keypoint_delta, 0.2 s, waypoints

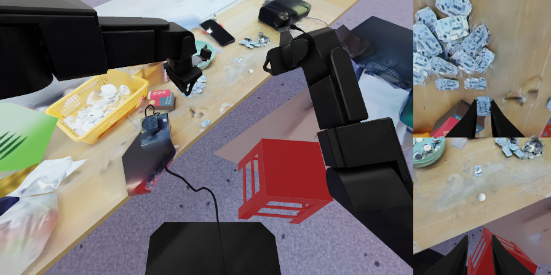R 195 386 472, -24 79 56, 92 0 39, 29. L -69 441 422, 1 100 -4, 69 -3 -72, 16. Base. Camera 479, 0 87 49, 100 0 0

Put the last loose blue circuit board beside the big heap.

R500499501495502496503501501 L492504527495500505505499496 B500500500
